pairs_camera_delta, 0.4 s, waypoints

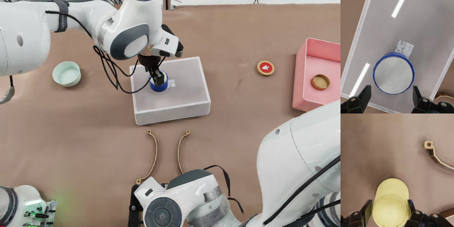R -15 311 726, -1 35 94, 1 -94 35, 57. L -66 -135 805, 0 38 93, 50 80 -33, 66. Camera 867, 0 -37 -93

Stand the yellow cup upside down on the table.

R: position x=-3 y=+3 z=+0 rotation rx=-0.4 ry=-0.1 rz=-0.1 grip=-40 | L: position x=-1 y=-1 z=-1 rotation rx=+0.4 ry=-0.3 rz=+0.5 grip=+1
